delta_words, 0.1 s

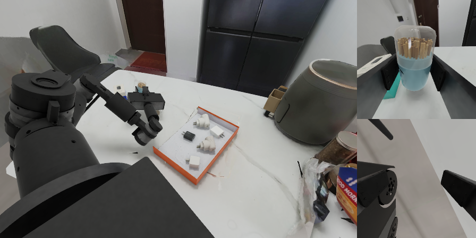R 404 1036 -267, 16 97 17, 69 2 -72, 86. L -191 520 719, -35 12 93, 91 27 31, 44. Base. Head 50 46. Camera 607, 0 72 70, 100 0 0

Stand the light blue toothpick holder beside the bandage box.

R right 0 tipaway 0 L left 8 down 11 near 7 tipaway 3 cw 6 tipright 5 close 11 B500500500
